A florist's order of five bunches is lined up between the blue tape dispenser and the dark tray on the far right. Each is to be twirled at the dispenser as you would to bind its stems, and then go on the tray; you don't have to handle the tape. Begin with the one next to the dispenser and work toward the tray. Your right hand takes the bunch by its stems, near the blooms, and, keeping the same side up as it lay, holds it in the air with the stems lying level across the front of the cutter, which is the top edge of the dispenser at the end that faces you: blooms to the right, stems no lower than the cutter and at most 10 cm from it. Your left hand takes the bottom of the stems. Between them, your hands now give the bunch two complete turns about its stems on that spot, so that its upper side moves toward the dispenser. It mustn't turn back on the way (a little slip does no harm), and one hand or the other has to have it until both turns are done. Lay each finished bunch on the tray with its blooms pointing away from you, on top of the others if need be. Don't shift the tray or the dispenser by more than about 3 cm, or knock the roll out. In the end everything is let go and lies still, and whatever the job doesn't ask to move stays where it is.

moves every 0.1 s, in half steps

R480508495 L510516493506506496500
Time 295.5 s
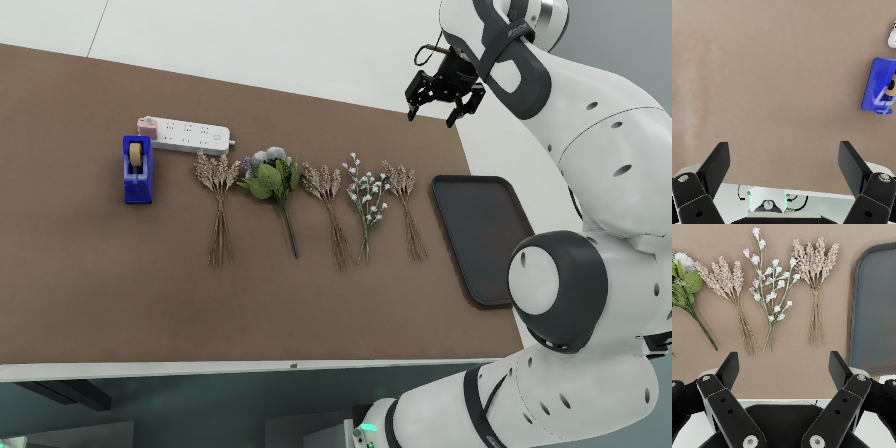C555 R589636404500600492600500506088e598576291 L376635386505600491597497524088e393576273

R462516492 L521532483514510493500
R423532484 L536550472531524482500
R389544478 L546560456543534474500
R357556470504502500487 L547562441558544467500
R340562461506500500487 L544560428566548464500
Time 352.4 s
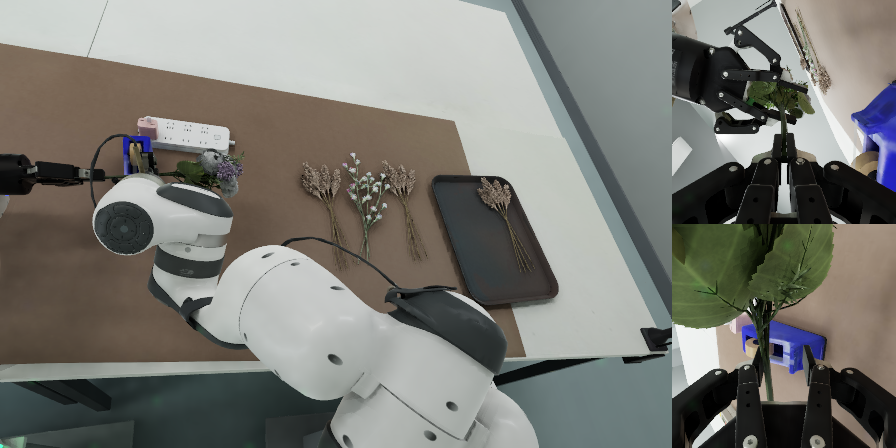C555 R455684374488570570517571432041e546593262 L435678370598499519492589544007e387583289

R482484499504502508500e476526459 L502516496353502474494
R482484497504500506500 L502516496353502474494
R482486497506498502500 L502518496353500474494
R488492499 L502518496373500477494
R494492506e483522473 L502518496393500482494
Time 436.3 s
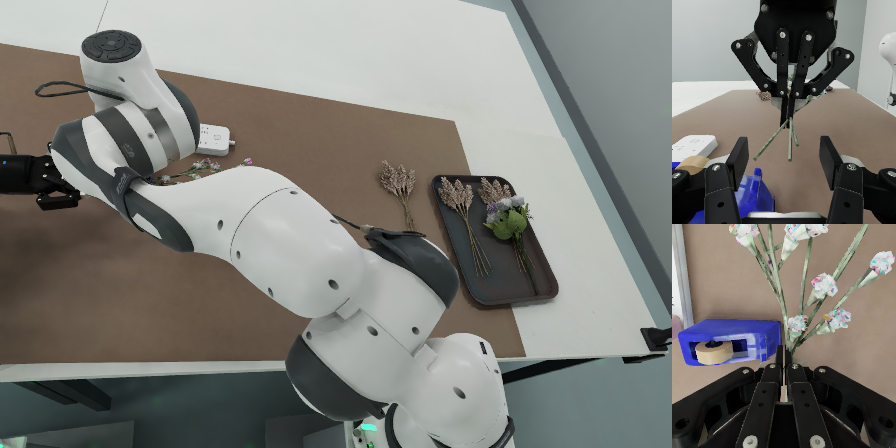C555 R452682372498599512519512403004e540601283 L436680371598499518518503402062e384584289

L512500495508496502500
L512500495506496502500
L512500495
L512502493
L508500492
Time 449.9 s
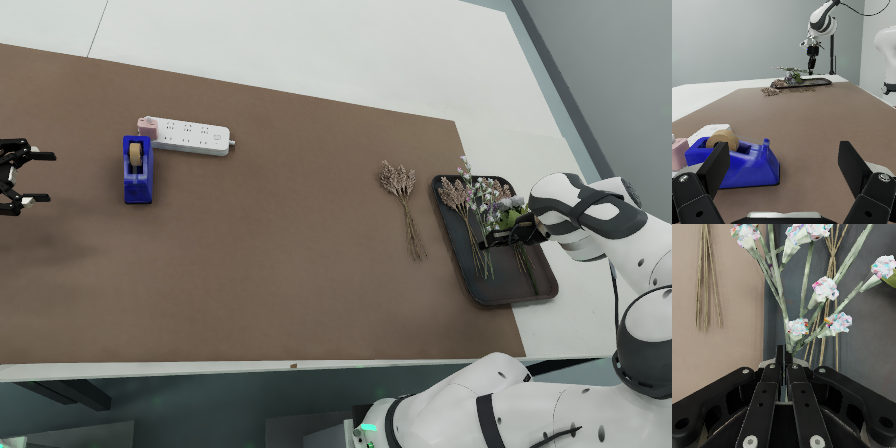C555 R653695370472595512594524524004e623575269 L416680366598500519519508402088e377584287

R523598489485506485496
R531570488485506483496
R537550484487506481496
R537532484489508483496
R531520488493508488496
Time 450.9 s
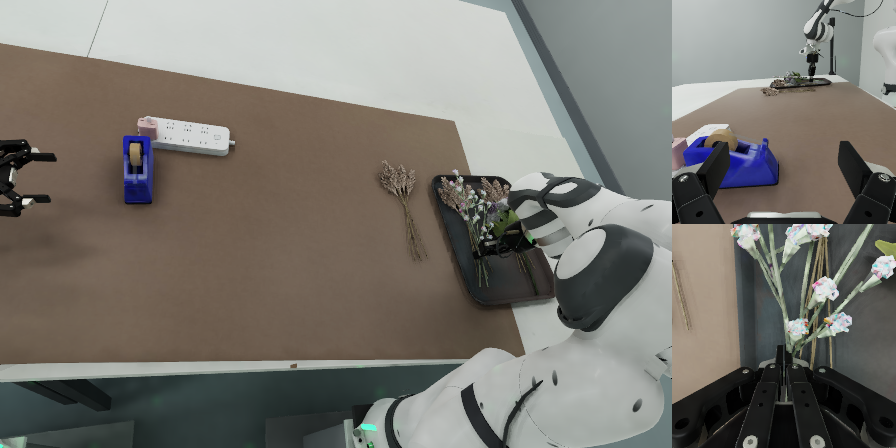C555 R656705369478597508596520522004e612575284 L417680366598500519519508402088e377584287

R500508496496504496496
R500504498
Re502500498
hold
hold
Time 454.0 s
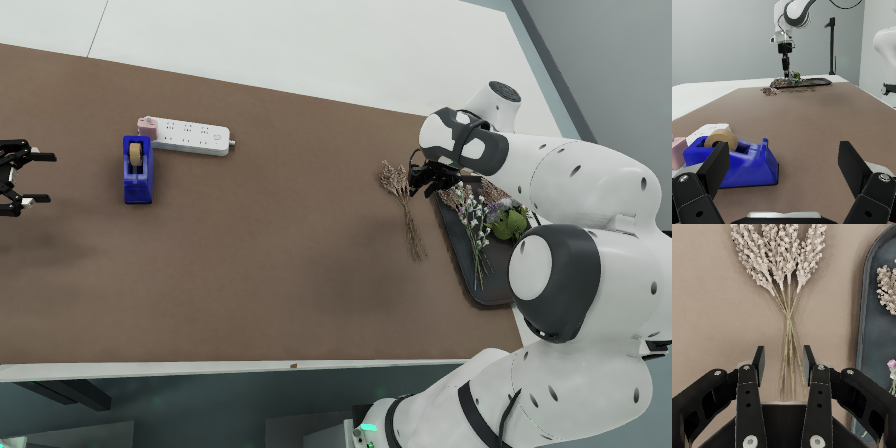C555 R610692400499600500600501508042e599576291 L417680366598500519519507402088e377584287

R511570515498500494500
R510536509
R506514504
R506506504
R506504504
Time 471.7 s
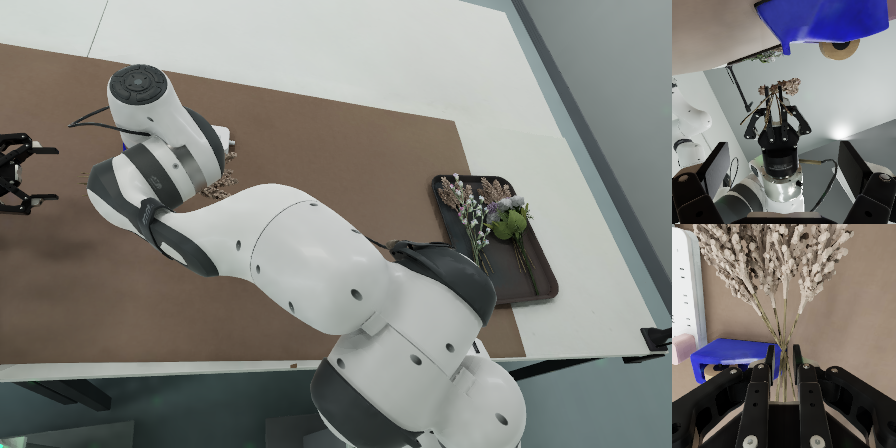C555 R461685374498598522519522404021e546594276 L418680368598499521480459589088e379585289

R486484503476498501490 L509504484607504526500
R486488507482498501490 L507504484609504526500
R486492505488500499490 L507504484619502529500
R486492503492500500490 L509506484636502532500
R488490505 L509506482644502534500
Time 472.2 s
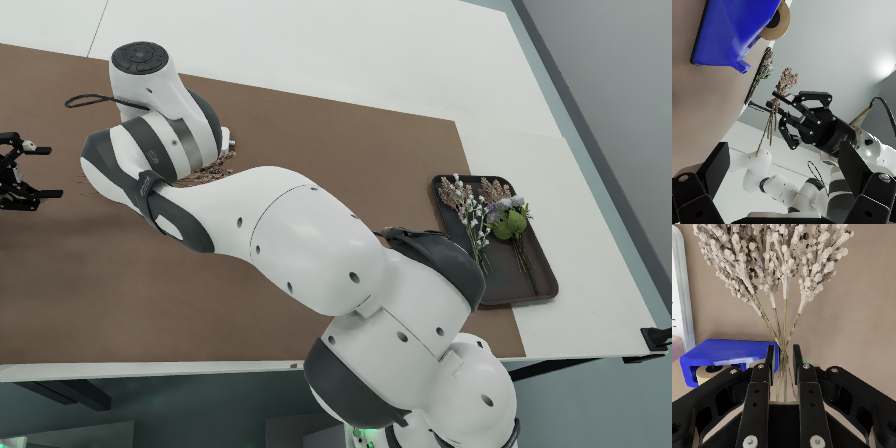C555 R460684374499599513520513403021e545596281 L418680368598498521491406533088e378585289

R490490505 L509506482648502534500
R492488506 L509506482650502534500
R492488506 L509508482650502534500
R494488506 L519508485652502534500
R496492504 L529508488648502534500
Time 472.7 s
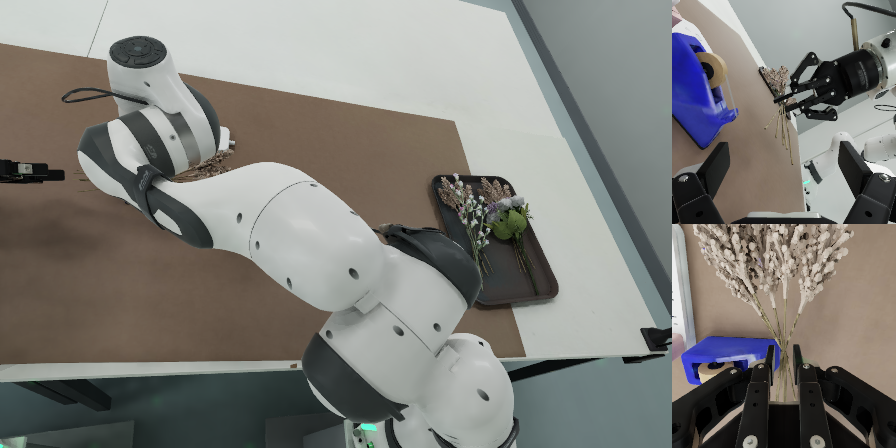C555 R459683374499599512519512403021e544597282 L418679368598498520510419442088e378585288

R498496502 L529510488609502526500
L541508490609500526500
R500502496 L548508495621498527500
R500502496 L552506497617498524500
L550506497605496522500
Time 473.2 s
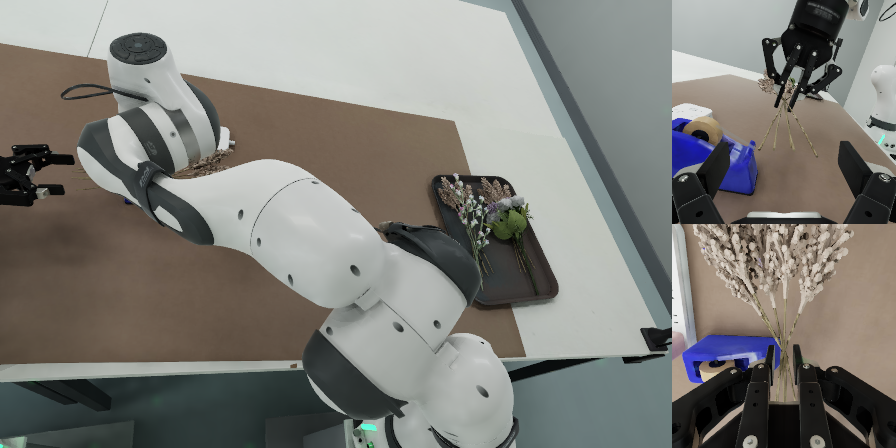C555 R459683374498599511519511403021e544597283 L424680369598499518517482403088e379585289

L538506496569496516500
L528506494540496510500
L520506493520496505500
L517506491512496505500
L517506491508496504500
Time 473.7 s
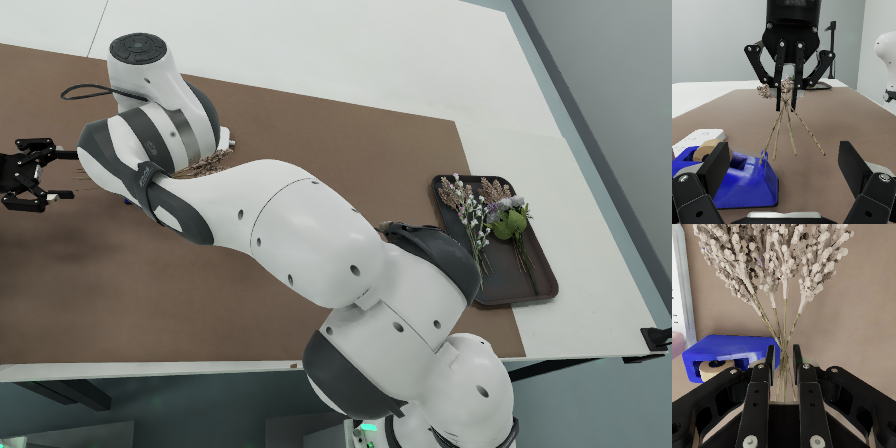C555 R459683374498599511519511403021e544597283 L426680369598499518518504402088e380585289

L517504491506496502500
L513500491
L506496492
L500494496500500502460
L498492498500500502460
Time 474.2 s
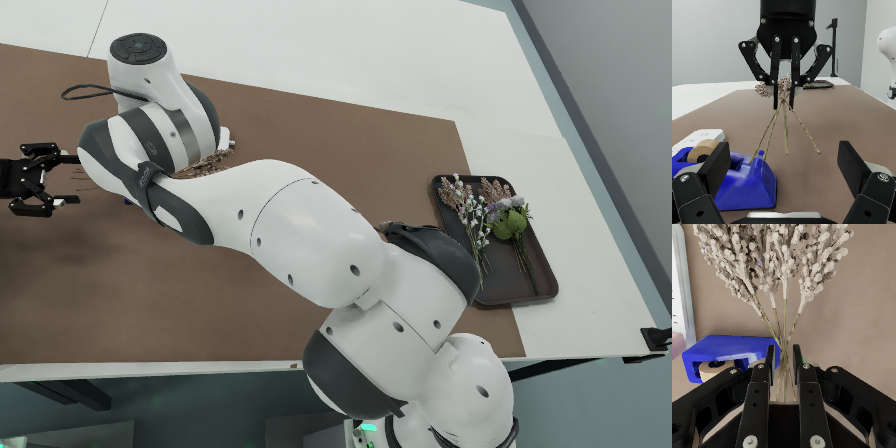C555 R459683374498599511519511403021e544597283 L428681368598499519519506402079e380584289

L498492500500500502460
L498494498500500502470
L498498498500500502484
L500498500498500500484
L500498500498500500484
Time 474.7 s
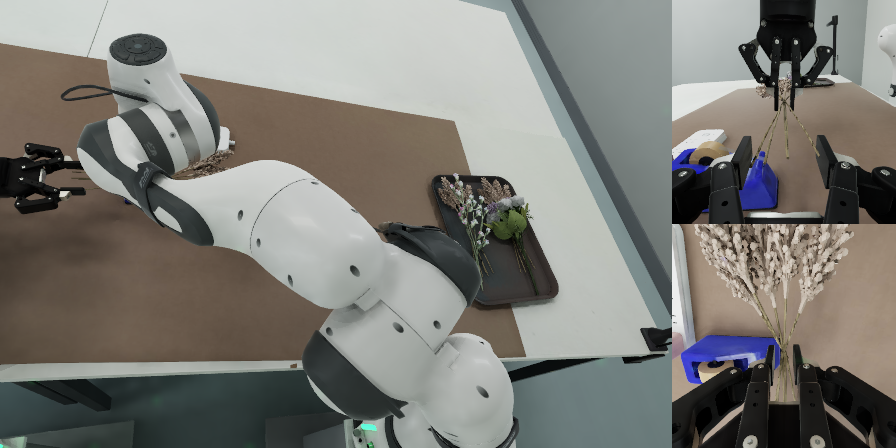C555 R459683374498599511519511403021e544597283 L428681368598500520520508402057e381584288

hold
R502498500500500502530
R502500500500500502530
R502500502500500502530 L500500500474500495490
R500498502500500502522 L500500500449500489490
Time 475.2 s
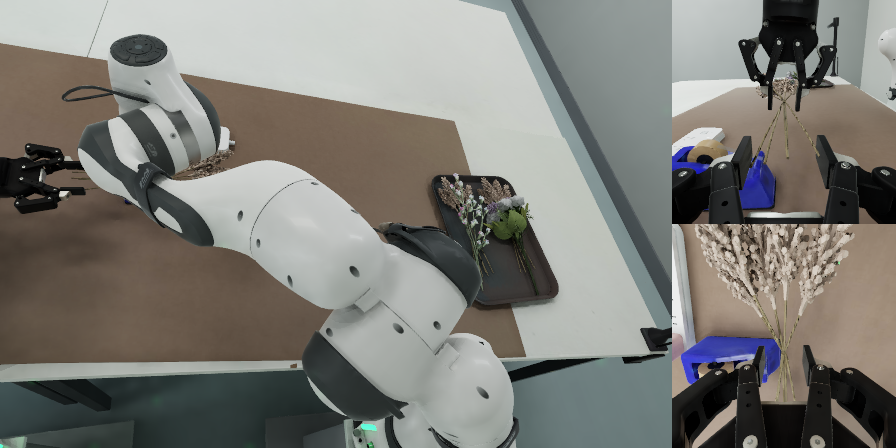C555 R459683374499599511519511403041e544597283 L428681368598500520520504402057e381583287

R498496500504500502510 L500500500411500481490
R498496500508500502500 L500500500385500476490
R500498498514500503500 L500500500367500473490
R502498496518500503500 L500500500361500472490
R506496496524500503500 L498500500357500472490
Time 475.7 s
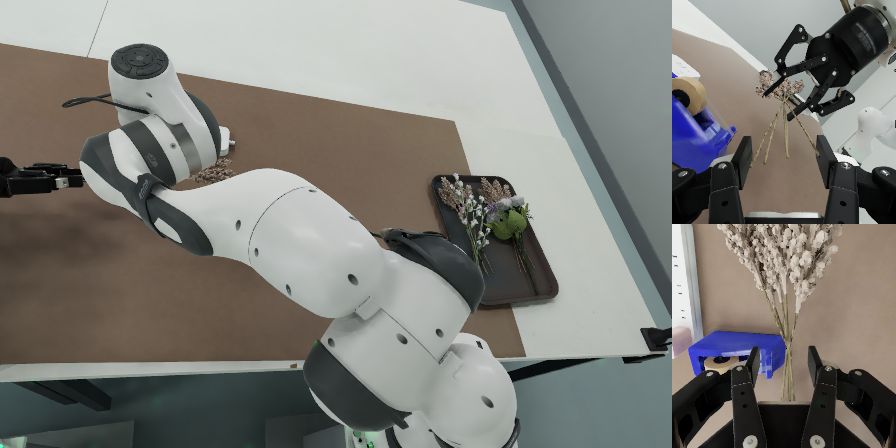C555 R458684375495598518520519404051e545596279 L428680368598500520514429431057e381583287

R510494497528502504500 L498502500355500472490
R512494497530504504500 L498502500353500472490
R512494495530504504500 L498504500357500472490
R510494495522504503500 L498504500397500480490
R510494495522504503500 L498504500395500480490
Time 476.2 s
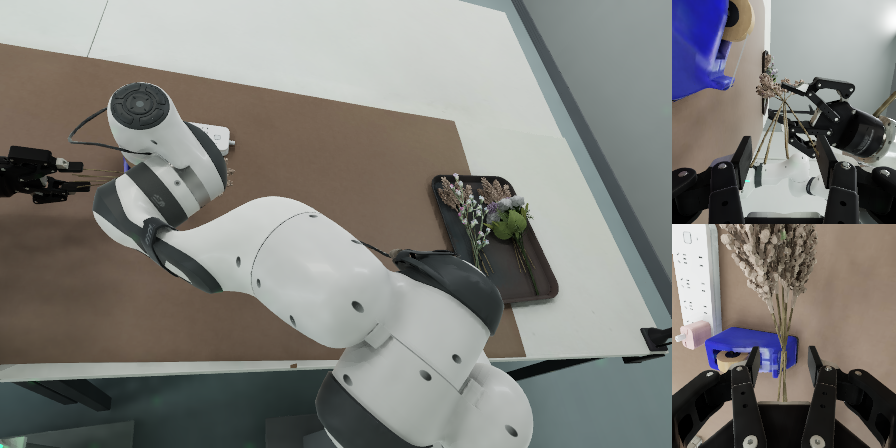C555 R458684375492593535520536409051e547593272 L428680368598500520498401510057e382583287

R508492500524504503500 L498504500385500478490
R508490502528504506500 L498504500367500473490
R504490500530504506500 L498504500359500472490
R504492498532504506500 L498504500355500470490
R502492498532504506500 L498502500355502470490
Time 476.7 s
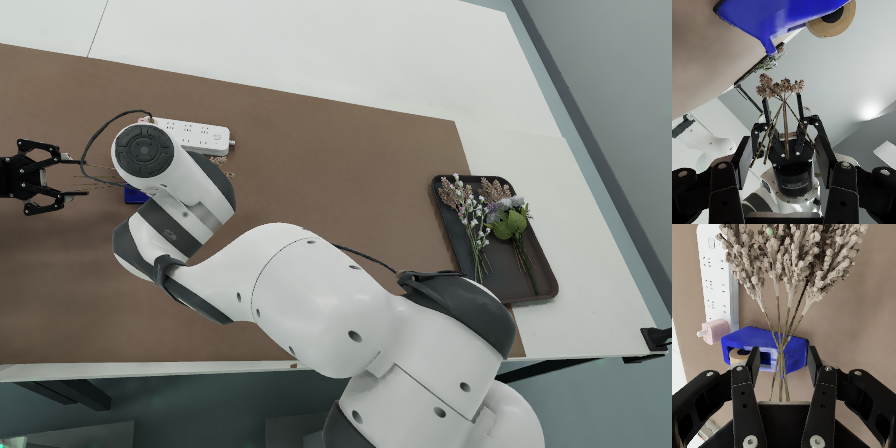C555 R459683375489586550518551416051e548592265 L428680368598500520483446582057e382583287

R500492502534504506500 L498502500353502470490
R498494508536504506500 L498502500353502470490
R495494514536504504500 L496500500357502470490
R495496516528504502500 L496500500397502478490
R493494516526504501500 L496500500395502476490
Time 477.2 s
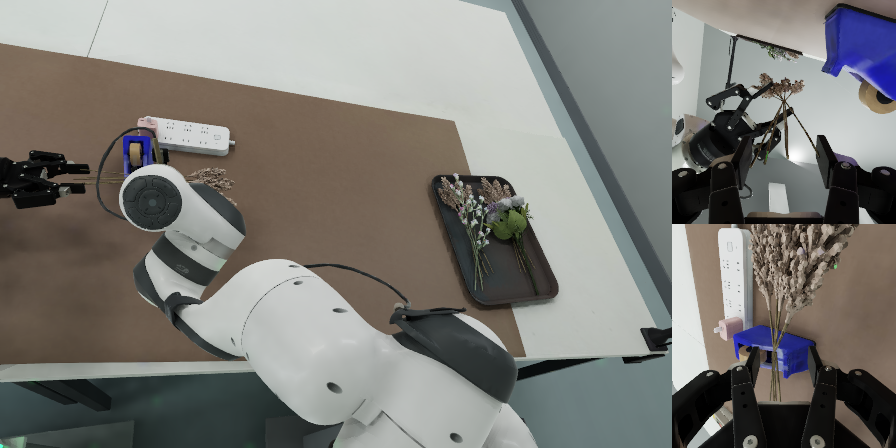C555 R460683374485577562516564425051e546594257 L428681368598501520480531593057e382583287

R491490518524504501500 L496500500385502474490
R489488515522504501500 L498498500367502471490
R489490513518504501500 L498498500360502468490
R489490511514504501500e475532473 L498498500356502468490
R489490511512502499500e479528479 L496498502354500468490
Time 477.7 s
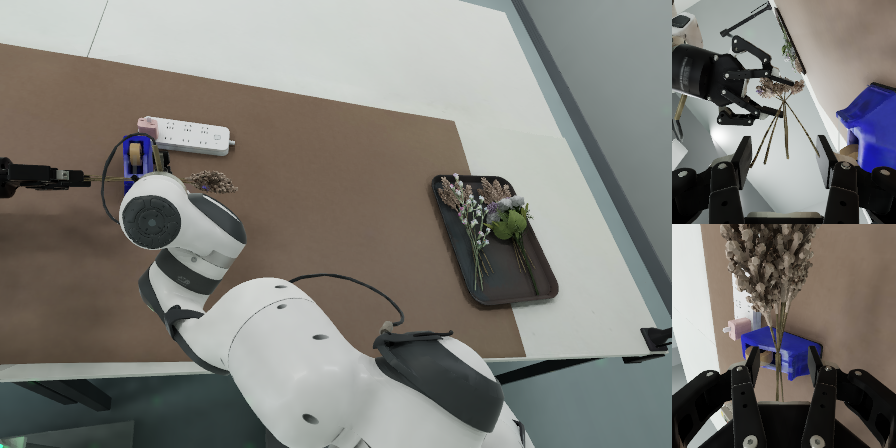C555 R460683375485572568515570430051e544597252 L428681368598502520491593535057e382583287

R489492509510502501500 L496500502354500468490
R488492507508502500500 L496498502354500466490
R488494507506504500500 L498498502354500466490
R490496505 L498498502373500471490
R490496505 L498498502393500474490
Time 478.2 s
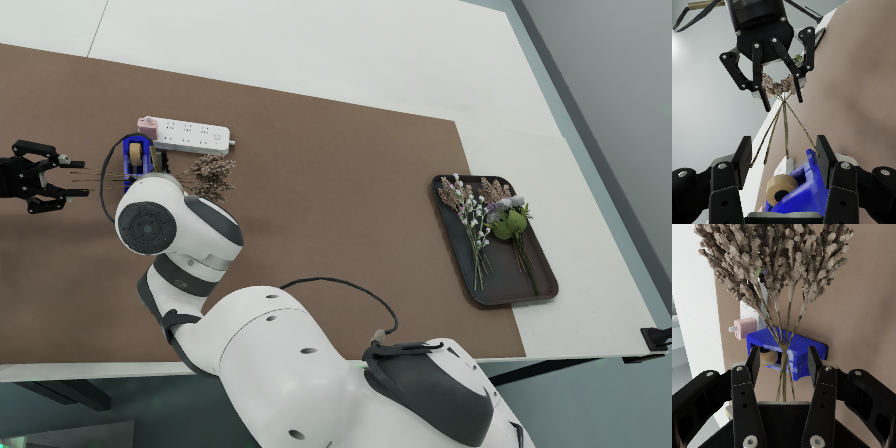C555 R459682375486569571514572432051e542599250 L428681368598502520509584447057e383583288

R494498504 L498498502431500482490
L498498504463500488490
L498498502484500493490
L498498502492500494490
L498498502496500496490
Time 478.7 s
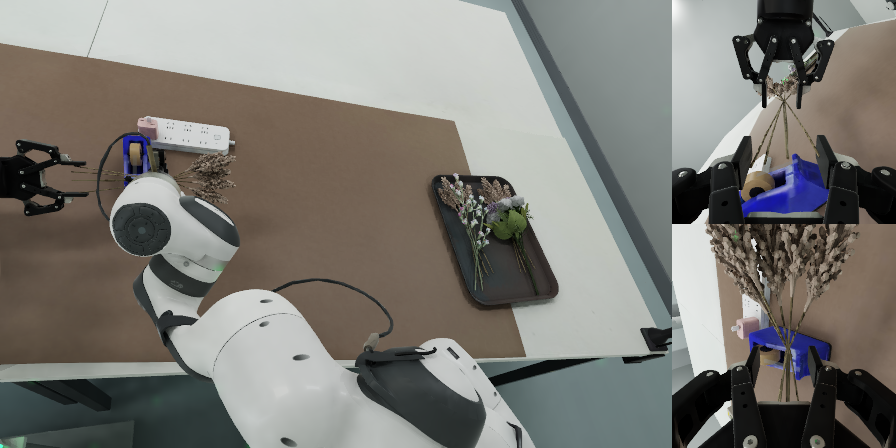C555 R459682376486568572514573433051e541600250 L428681368598502519513570430057e383583288

L498498502
hold
hold
R500500498498498502460
R500500498498498502460 L500504504
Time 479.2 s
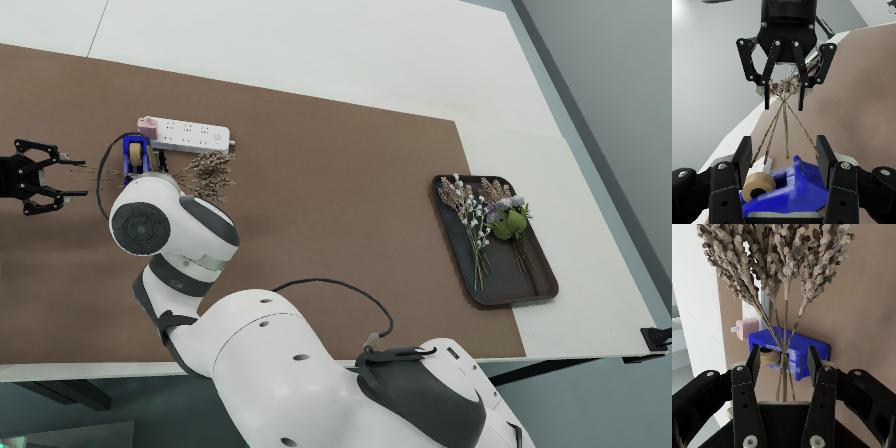C555 R459682376487569571514573433043e541600250 L428680368598501520514569429057e383583288

R500500498498498502460e500500500 L500504504
R500500498498498502464e500500498 L500504502
R500500498498498500479 L500506502
R500500498500498500479 L498506502
R500500498500498500479 L498506502
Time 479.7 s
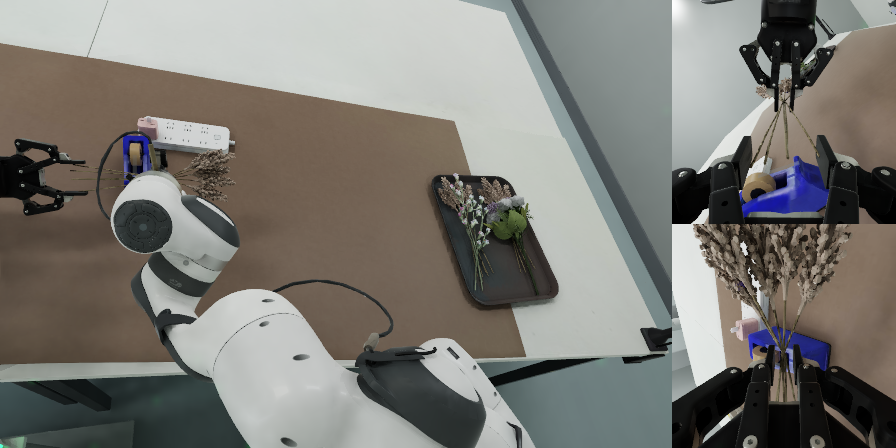C555 R459682376486569571513572432021e541600250 L428680368598500520514569429057e383583288

L498506502
L498506502
L498504502
L498504502
L498504502
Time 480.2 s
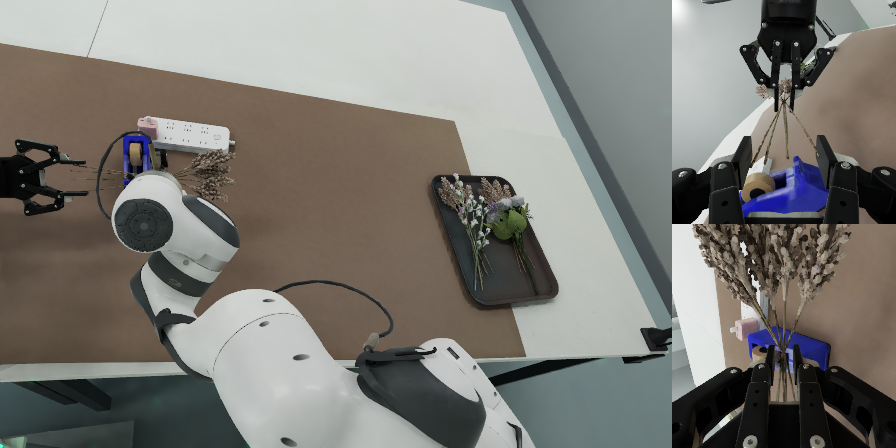C555 R459682376486570570513572432021e541600250 L428680368598500520514568428057e383584288

L498504502
L498504502
hold
hold
hold
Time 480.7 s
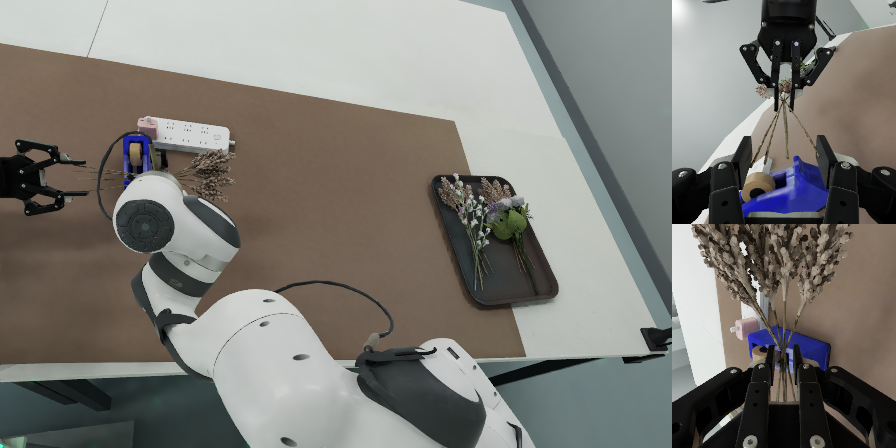C555 R459682376486569571513572432021e541600250 L428680368598500519514568429057e383584289

hold
L498502502500500500532
L498502502500500500532
L488500499500500500532
L478498495500500500521
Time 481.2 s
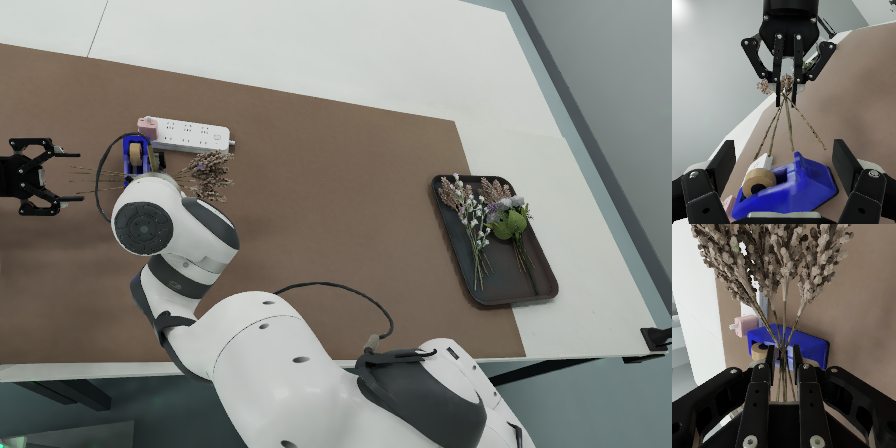C555 R458682375485569571514572432021e541600250 L427681369598500520515569429085e382584289

R506502504492500496490 L459496486500502500508
R508502506484502495490 L443494477
R506504504468502492490 L429492472
R500502502452500491490 L426488470
R492496498442498493490 L437488473500504496500
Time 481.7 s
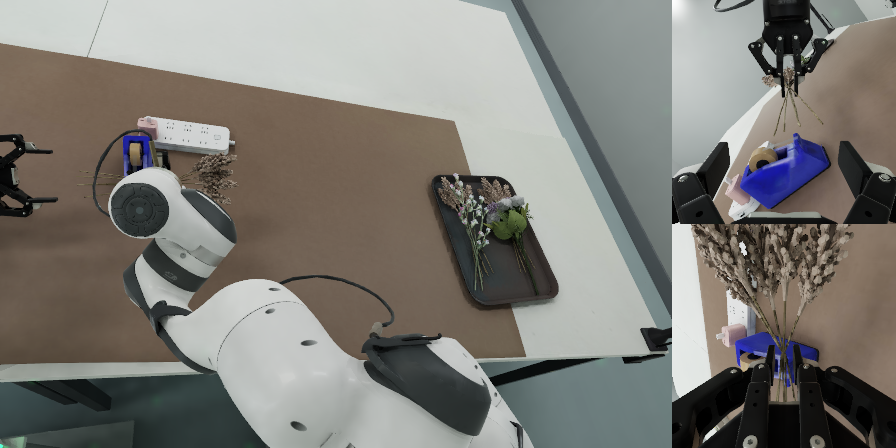C555 R461685375490575565516566426021e542599252 L416682368598502521514569429088e379585289

R486486497436498495490 L453490475500504494500
R486476497436498496490 L477490479500506494500
R486476495438498495490 L495490482500506496500
R486480495442498495490 L503488482500506496500
R486486497444500493490 L507486482500506496500
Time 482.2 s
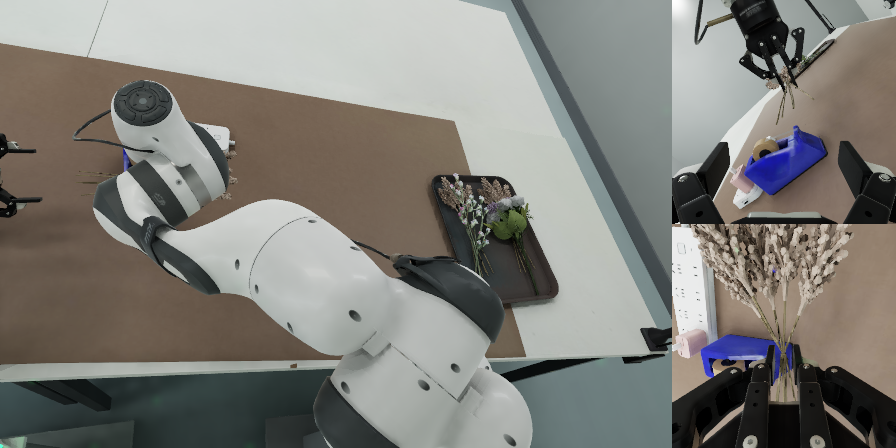C555 R461684374495596528519529406021e546594273 L410682367598501522515569429088e377586290

R488490499444500491490 L507486482500506496500
R490494503445500489490 L507486482500506496500
R491498512455500489490 L505488486
R491506518463500488490 L503492490
R513508523476500491490 L500494494
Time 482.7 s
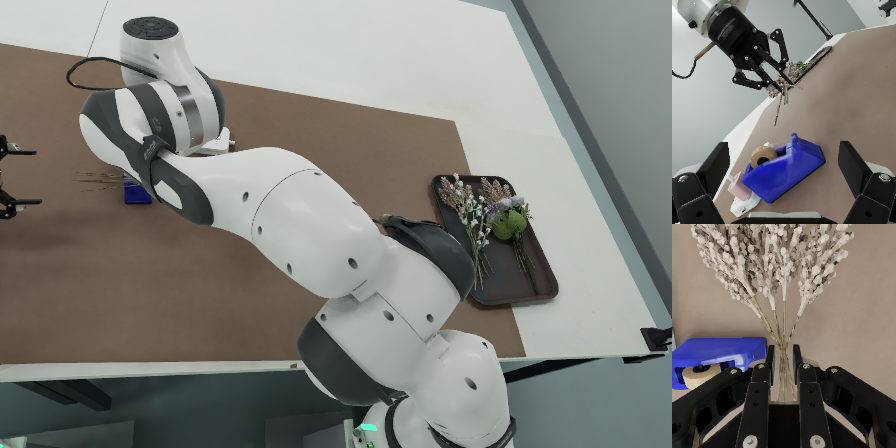C555 R461682371498600498520498402021e544599286 L411681365598500519514569429088e377586290

R535508526488500491490 L500496496e510498501
R580498530494500494490 L500496498e512498501
R621488531
R664476535498498498490 L504500500
R692466537498494500490 L506500502
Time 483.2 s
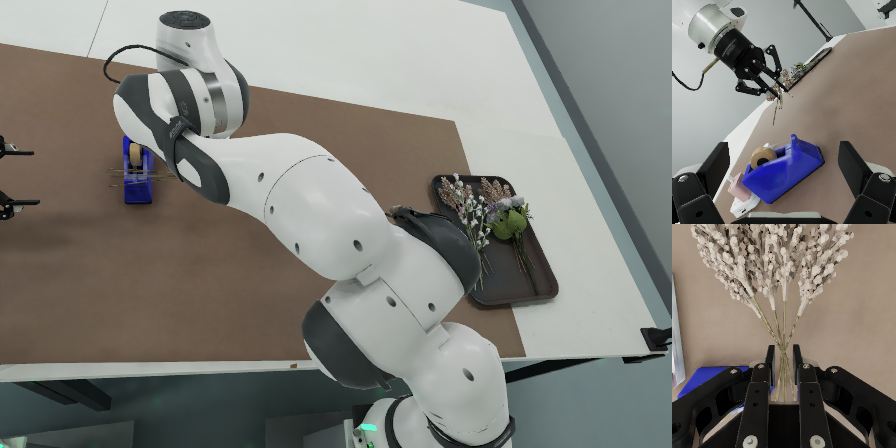C555 R472683379501600494521494402021e545599289 L410681364598499519514569429088e377586290

R703464529500484502490 L504498502
R703470521502476504490e643398488 L502498502
R699480519504464508490e653406490 L500496504
R693488519505458510490 L500496504
R693490521507448512490 L500496504
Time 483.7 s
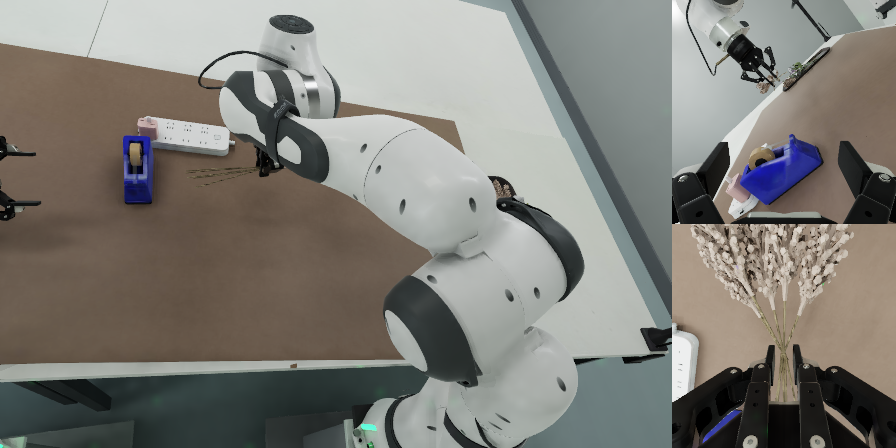C555 R512679389500600497540497408021e567583288 L410681364598500518513569429088e378586290

R695490523509444513490 L500496504
R693490521511438515490 L500496504
R689488520511434515490 L500496504
R687486516513432517490 L502496502
R687484514513430517490
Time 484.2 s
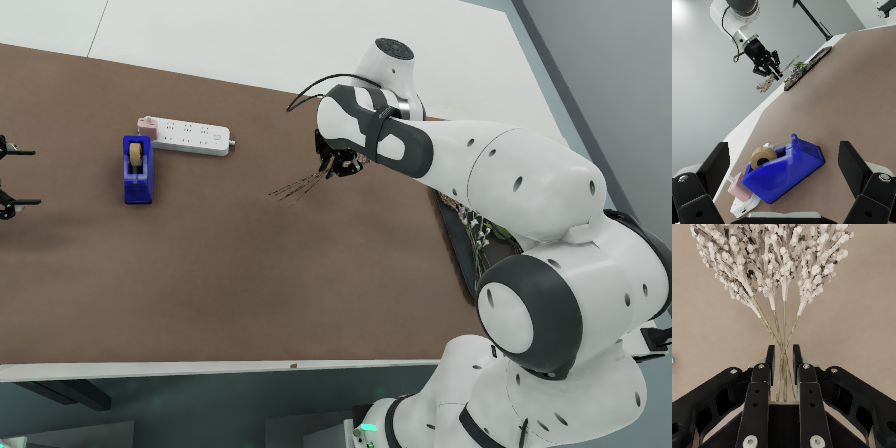C555 R545680396493600501571506429021e587576288 L410681365598500519514569429088e378586290

R688484508515428517490
R686482504515428517490
R684482496515430517490
R685482492515432517490e604498462 Le512500505
R683482486515436515490e594502461 Le512500505
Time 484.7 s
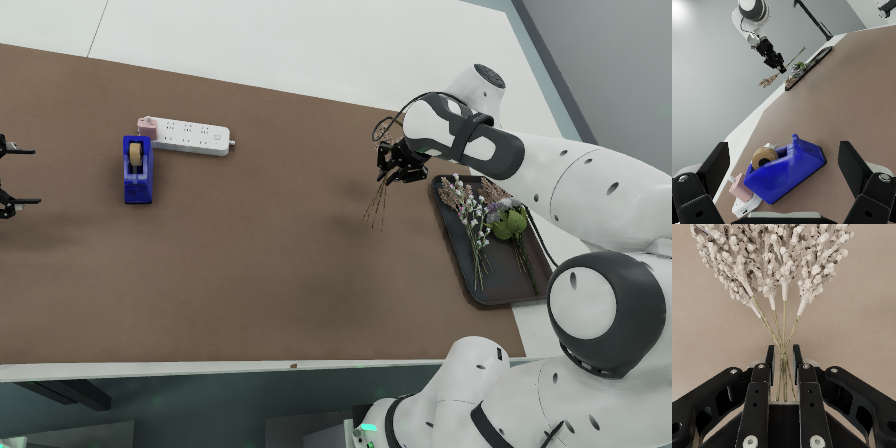C555 R585680398481598503595519474021e608574284 L410680365598500519514569429088e378586290

R685482478515438515490
R680480468511444513490
R676480460509448515490
R677476452509456513490 L496500500
R681474448507462510490e572512462
